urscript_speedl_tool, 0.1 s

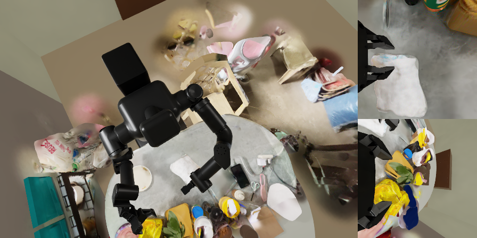R -162 1159 -323, 60 59 -54, -67 1 -74, 107. L 121 1379 -75, 0 100 0, -63 0 78, 50. Camera 1409, 0 97 26, 100 0 0

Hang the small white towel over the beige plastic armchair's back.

speedl(in_tool([0.000, 0.000, 0.000, 0.00, 0.00, 0.00]), a=5) # right
rq_move(0) # right
speedl(in_tool([-0.005, 0.004, 0.026, 0.00, 0.00, 0.00]), a=5) # left
rq_move(136) # left
